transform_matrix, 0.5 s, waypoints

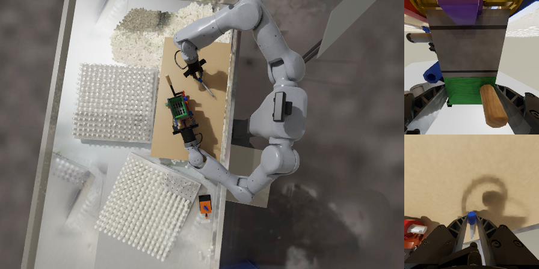R 390 -219 102, -32 35 -88, -71 -70 -2, 16. L 464 15 223, 39 -89 22, 91 41 1, 70. Camera 334 175 1167, 1 -7 -100, -99 -10 0
right matrix: 0.625 -0.711 -0.323 0.390 -0.620 -0.703 0.347 -0.219 -0.474 -0.016 -0.880 0.102; gripper: 0.016
left matrix: 0.097 0.914 0.394 0.464 -0.197 0.406 -0.893 0.015 -0.976 0.009 0.219 0.223; gripper: 0.070

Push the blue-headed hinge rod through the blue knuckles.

right matrix: 0.665 -0.745 0.050 0.455 -0.630 -0.524 0.573 -0.249 -0.400 -0.413 -0.818 0.191; gripper: 0.000
left matrix: 0.096 0.914 0.394 0.464 -0.199 0.405 -0.892 0.015 -0.975 0.008 0.221 0.223; gripper: 0.029
